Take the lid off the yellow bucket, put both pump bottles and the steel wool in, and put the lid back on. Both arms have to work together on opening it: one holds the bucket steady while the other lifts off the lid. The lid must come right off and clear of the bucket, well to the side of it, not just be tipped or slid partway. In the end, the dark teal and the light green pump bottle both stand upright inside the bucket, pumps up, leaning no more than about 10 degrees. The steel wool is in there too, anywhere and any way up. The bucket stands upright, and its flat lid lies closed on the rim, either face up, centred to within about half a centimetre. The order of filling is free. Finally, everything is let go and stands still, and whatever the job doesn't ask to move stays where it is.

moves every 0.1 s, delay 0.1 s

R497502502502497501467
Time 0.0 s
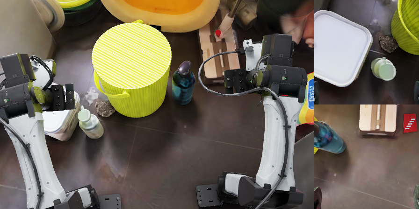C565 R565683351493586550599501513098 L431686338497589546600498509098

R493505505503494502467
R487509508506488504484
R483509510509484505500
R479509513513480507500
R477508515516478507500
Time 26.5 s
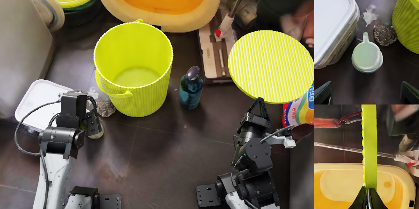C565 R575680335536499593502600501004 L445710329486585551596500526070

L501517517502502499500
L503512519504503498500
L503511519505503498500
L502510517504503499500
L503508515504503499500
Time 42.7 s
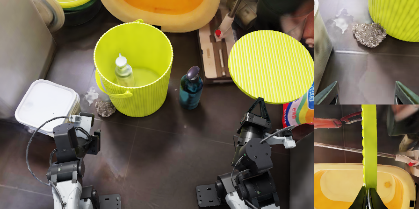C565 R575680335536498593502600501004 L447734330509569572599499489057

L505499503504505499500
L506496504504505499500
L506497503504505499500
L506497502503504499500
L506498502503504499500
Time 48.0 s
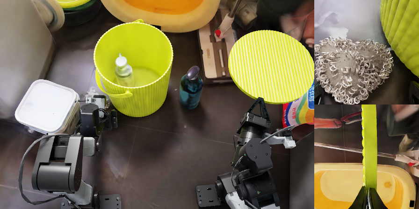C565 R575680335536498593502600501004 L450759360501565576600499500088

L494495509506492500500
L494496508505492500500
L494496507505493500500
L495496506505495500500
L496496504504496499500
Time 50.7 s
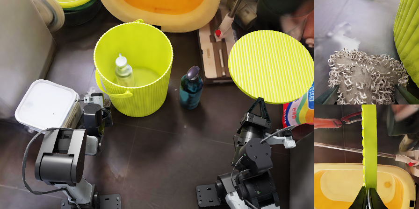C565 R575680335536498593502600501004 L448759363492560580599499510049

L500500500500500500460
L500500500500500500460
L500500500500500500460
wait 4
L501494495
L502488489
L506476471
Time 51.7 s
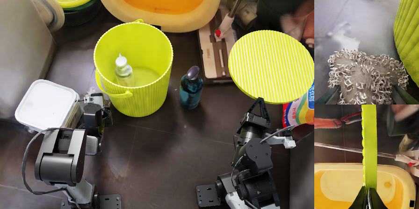C565 R575680335536498593502600501004 L447758362492560580599499511047

L510467457
L511468454
L507478457497498500490
L503492458493497501490
L502498456490497501490
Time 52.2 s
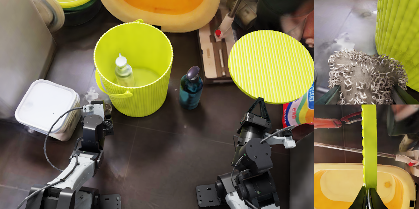C565 R575680335536498593502600501004 L453743350494553585600498508047

L499504467491497501490
L495509478492497501490
L494514487492497502490
L496512491493498501490
L497506495496498501490
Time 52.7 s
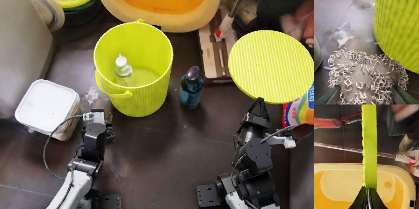C565 R575680335536498593502600501004 L453742341493557582600499509047

L498501497
hold
L500497500
L501497501
L501497501
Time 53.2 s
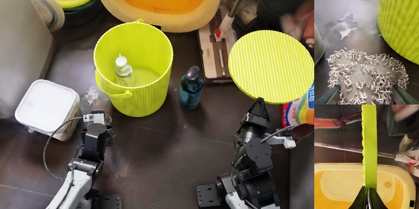C565 R575680335536498593502600501004 L453743340491560579599500511047

L501497502
L500497502
L501498502
L501498502
L500498502
L500498501
L500480502499501499490
L500463503498501499490
L501443503497503499490
L500439498494503499490
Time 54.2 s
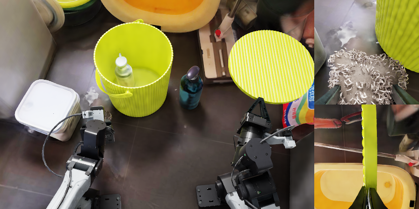C565 R575680335536498593502600501004 L454734342492558581599498511047

L499446490488504501490
L500452485485505502490
L501455485483506502490
L503456486483506501490
L506456489483506501490
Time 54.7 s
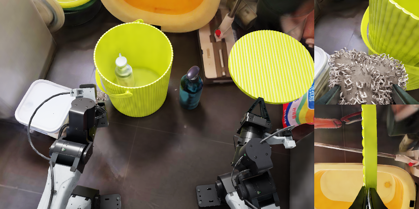C565 R575680335536498593502600501004 L454702343496559581600496508047

L510457492482506501490
L515460498482507500490
L520464503482508500490
L525478507482508499490
L528488510482508498490
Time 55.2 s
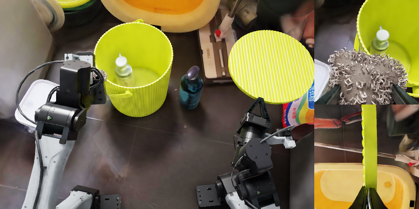C565 R575680335536498593502600501004 L459677349501568573600496503047

L523500506483506498490
L524509509483505498490
L527513512483505498490
L527512513485504497490
L527521515484504497490
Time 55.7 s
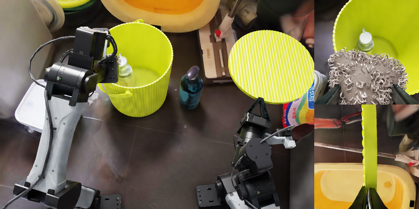C565 R575680335536498593502600501004 L469673358507578563600493497047

L526528513483504497490
L524528512483504498490
L523535510482504498490
L521541508481503498490
L520546505480503498490
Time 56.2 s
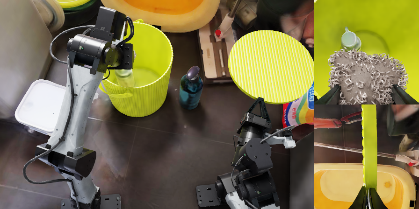C565 R575680335536498593502600501004 L478681368511586549599490494047

L515534501485502498490
L513535499485502499490
L512537498485502499490
L513545500483502499490
L511540499485502500490
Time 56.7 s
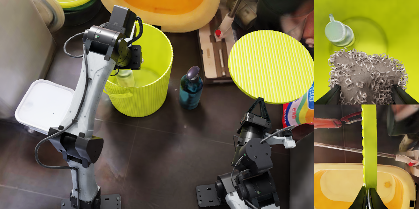C565 R575680335536498593502600501004 L483693371513593535599489494047

L509543497485501500490
L508546494485501501490
L509552495484501501490
L509544497486501501490
L508546497488501501490
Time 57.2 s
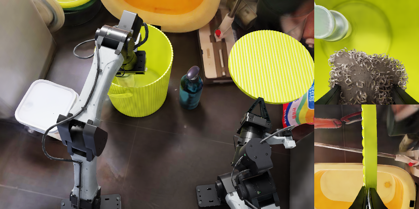C565 R575680335536498593502600501004 L485707372511597522599490495047

L507547495489501502490
L506552494488501503490
L506539495491501502490
L504543496491501503490
L502547494492501503490
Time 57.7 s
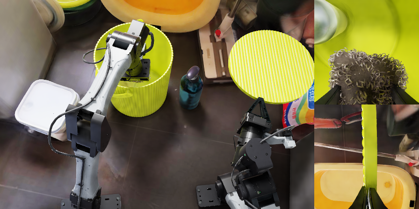C565 R575680335536498593502600501004 L487721372509599513600492495046

L500553494492501505490
L500545494492501504490
L499540497494501504490
L498535497496501504490
L496535495495501504490
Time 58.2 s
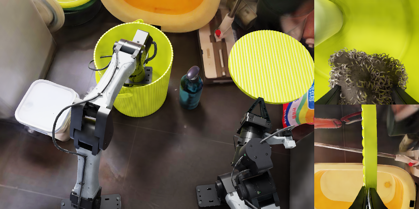C565 R575680335536498593502600501004 L488735373506599509600494494046

L497533494495501504490
L497530494495501504490
L497524492495501504490
L496522491494501503490
L496522490494501503490
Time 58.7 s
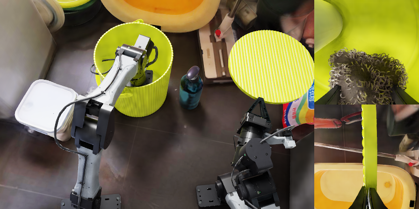C565 R575680335536498593502600501004 L488741374504599510600497494046

L495524489493501504490
L495526489493501504490
L495526489493501504490
L495523488493501504490
L495520488494501503490
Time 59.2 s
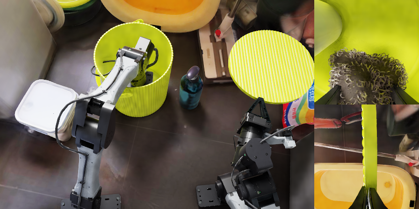C565 R575680335536498593502600501004 L487744374503599510600498494046

L496517488494501503490
L496515488494501503490
L496513488494501502490
L496513488494501502490
L496512489494501502490
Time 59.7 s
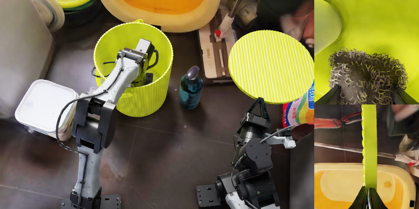C565 R575680335536498593502600501004 L487746374502600509600499494046

L498508492495501502490
L498505494496501501490
L499501496
L500499498
L500498499
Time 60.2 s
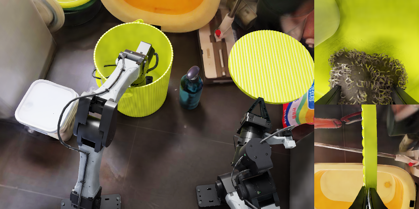C565 R575680335536498593502600501004 L486749372500600505600500493046

L500498499
L500498499
hold
hold
hold
hold
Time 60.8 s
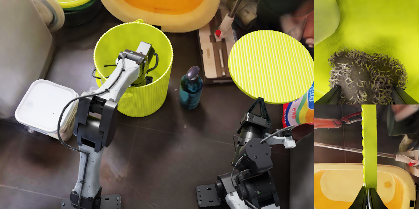C565 R575680335536498593502600501004 L486749371500600504600500492046

hold
hold
L501499502501499500535
L500499502501499500535
L500499502501499500528
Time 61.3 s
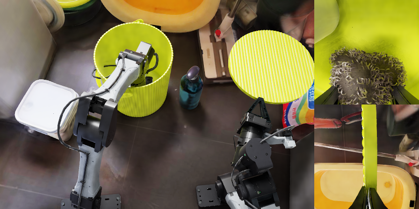C565 R575680335536498593502600501004 L486749371500600504600500492065

L501499502
L501499502
L501499502
hold
hold
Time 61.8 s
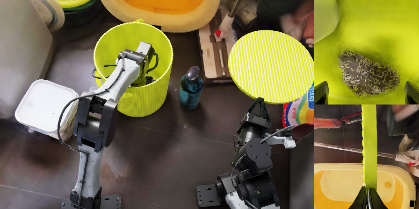C565 R575680335536498593502600501004 L486749371500600504600500493079

hold
L500496501
L500492501
L499478501501500499500
L498464501501499498500
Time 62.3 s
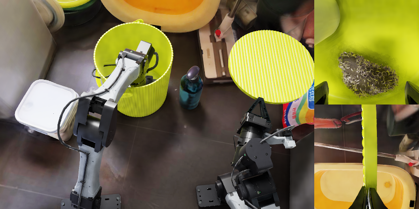C565 R575680335536498593502600501004 L487748372501600505600500493079

L496447501501498497500
L494435501502498495500
L494427499503498494500
L491426497504498494500
L494426492506500493500
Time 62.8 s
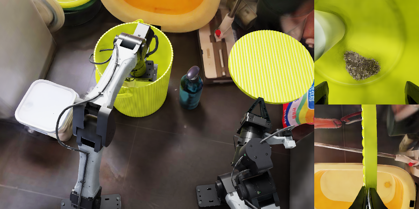C565 R575680335536498593502600501004 L488726377506599513600494494079

L499430488508502493500
L509435481511505494500
L517434477514508494500
L528439473516510495500
L538442472519512496500
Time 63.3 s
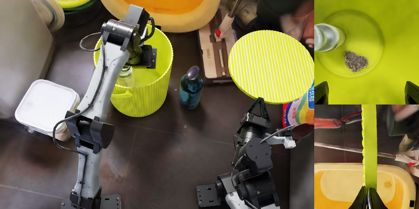C565 R575680335536498593502600501004 L491700375515595528599488490079

L540458473517511497500
L538470480515509499500
L535481487514507500500
L524488496511503500500
L525491496512503500500
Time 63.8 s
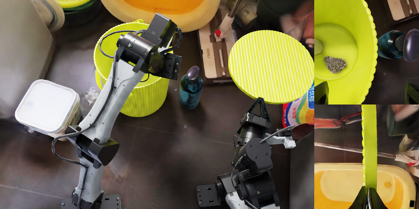C565 R575680335536498593502600501004 L509688364522590539595489471079

L528489493514504499500
L532489491515505499500
L526486494513504497500
L521489500513503497500
L517495503512502497500
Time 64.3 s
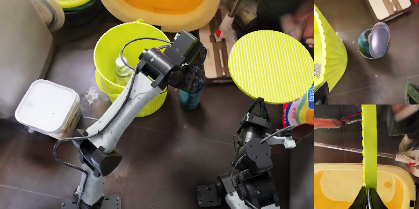C565 R575680335536498593502600501004 L522690358524587544592494462079

L515498503511502498500
L515494502511503497500
L513493503510503497500
L507493506509502497500
L504493507509501497500
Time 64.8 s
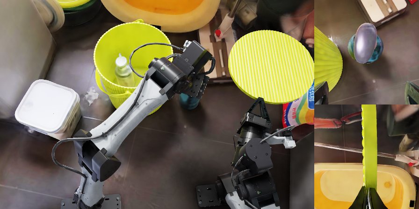C565 R575680335536498593502600501004 L527695357524585547591497459079

L503494506508502498500
L503493505508503498500
L504493505508503498500
L503493504508503498500
L502490503507502498500
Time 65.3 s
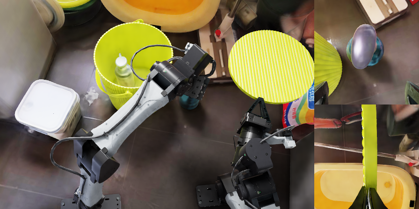C565 R575680335536498593502600501004 L528698358524584549591498458079

L501487503507502498500
L500485503507502497500
L500486503507501498500
L499487502506501498500
L500488502505501498500
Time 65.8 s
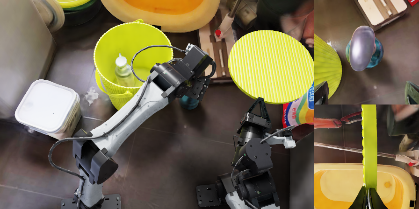C565 R575680335536498593502600501004 L529698359525582551590499457079

L500493501503501499500
L500498501
L500502501
L500504500
L500504500
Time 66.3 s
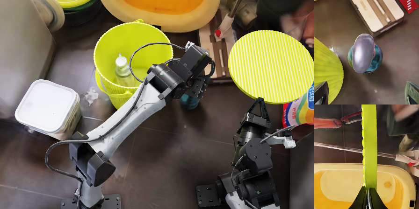C565 R575680335536498593502600501004 L528694359527580554590499456079

L500503500
hold
hold
hold
L505513509500500500484
L510523518500500500484
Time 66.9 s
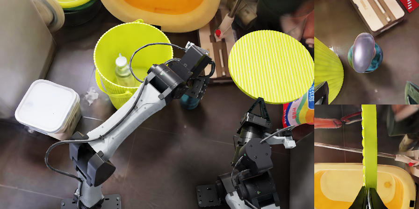C565 R575680335536498593502600501004 L528695359527580554590499456076

L511525519499500500492
L513530521
L511530521
L509528520
L508526518
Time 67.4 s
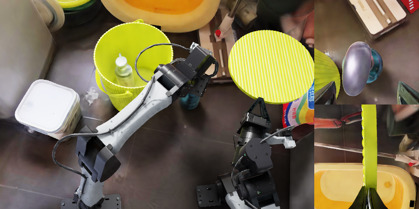C565 R575680335536498593502600501004 L532702364527580554590500455064

L506522515
L506519513
L504518512
L504518511
L503519511
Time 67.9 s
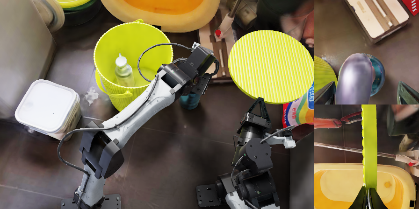C565 R575680335536498593502600501004 L534706368527579555590500455064

L503520510
L503520510
L502518509
L501516507
L500513506
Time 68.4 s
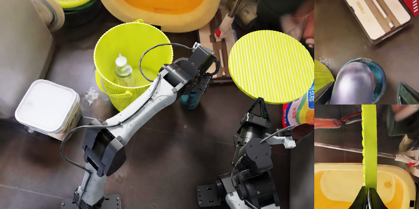C565 R575680335536498593502600501004 L536709370527579555589500455064

L500512505
L500512505
L500512505
L499511504
L500508502
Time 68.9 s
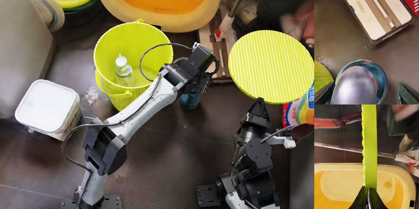C565 R575680335536498593502600501004 L535711371527580554590499456064

L500503500
hold
hold
hold
hold
L498500501500500500460
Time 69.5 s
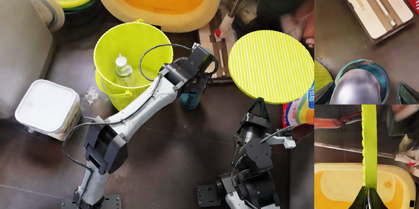C565 R575680335536498593502600501004 L535712371527580553589499455064

L497499502500500500460
L497499502500500500460
L499499500500501500464
L500493500501501500464
L500487500501501500464
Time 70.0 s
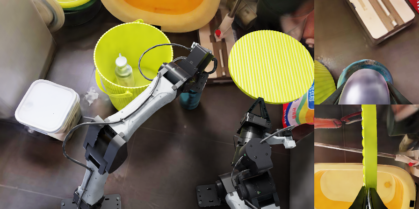C565 R575680335536498593502600501004 L535713372527581553590499456037

L500473500
L500459500
L499445499
L498432499504500498490
L498437500506499496490
L498449500507499495490
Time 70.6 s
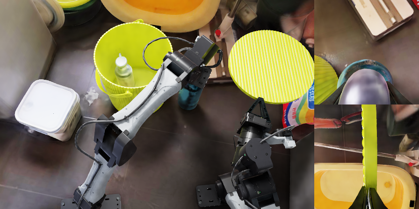C565 R575680335536498593502600501004 L536706372524584548589500454037

L495467498505499496490
L496476498504499497490
L499474501506499495490
L502470504508499494490
L503469505508499493490
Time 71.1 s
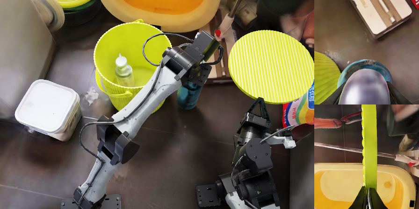C565 R575680335536498593502600501004 L534703370523586546589501454037

L503470505508499493490
L502474504507499494490
L501482503505499496490
L499485501504499497490
L498486500503499498490
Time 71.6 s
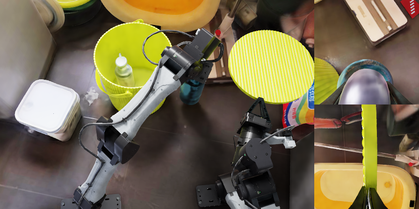C565 R575680335536498593502600501004 L535699372526583550589500455037

L499488500503500498490
L499492500
L500498500
L501503500
L501507501
